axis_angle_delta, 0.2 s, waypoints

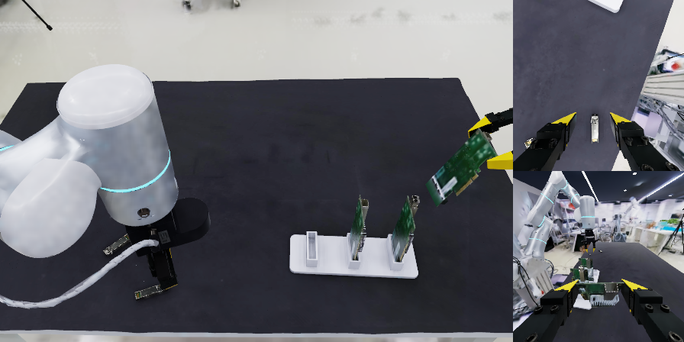R 578 -359 209, -5 92 -39, 100 5 -1, 63. L 475 172 58, -1 0 -100, -96 -28 1, 50. Camera 110 12 696, 67 0 -74, -4 -100 -3

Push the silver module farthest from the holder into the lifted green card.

right position: 0.0 0.0 0.0; rotation: -0.77 -0.30 0.56 0.1; gripper: 4.6
left position: -0.1 0.3 -0.9; rotation: -0.26 -0.96 -0.05 0.1; gripper: 3.6
